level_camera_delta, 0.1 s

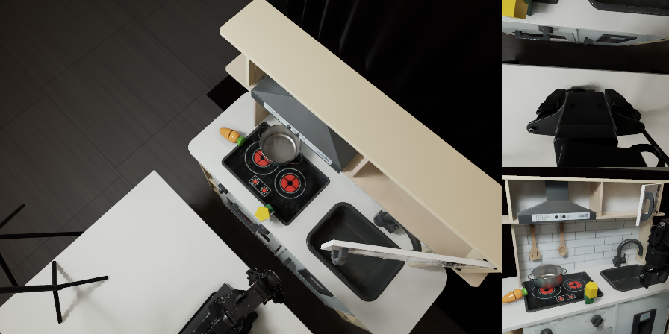R 31 850 -16, 11 99 5, 76 -5 -65, 51. Camera 993, 0 95 30, 100 1 0

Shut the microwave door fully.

R511492500505498497500
